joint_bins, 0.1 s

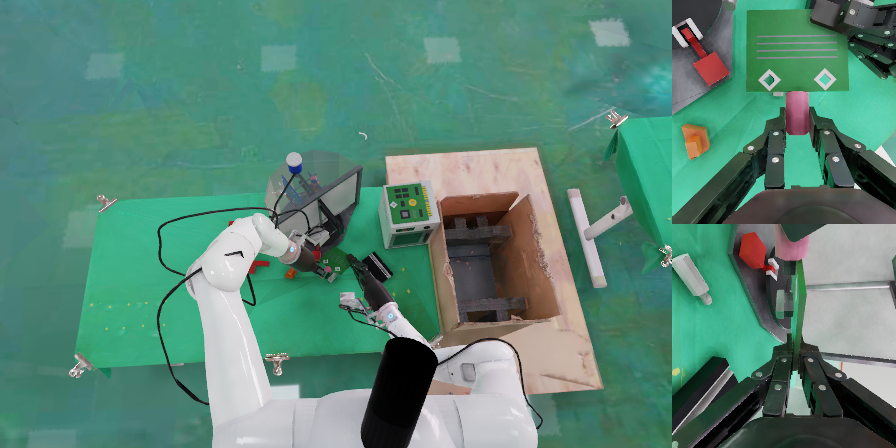R joints 51 -70 -103 68 -67 51 -45, 491 9 101, 82 42 -38, 40 5 91, 4. L joints -109 73 140 -43 22 50 -49, 437 97 118, 0 -38 -93, -60 -74 30, 22. Camera 53 59 1468, 38 0 -93, -2 -100 -1

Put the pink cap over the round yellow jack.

128 128 128 128 128 128 128 0 128 129 128 129 128 128 128 88
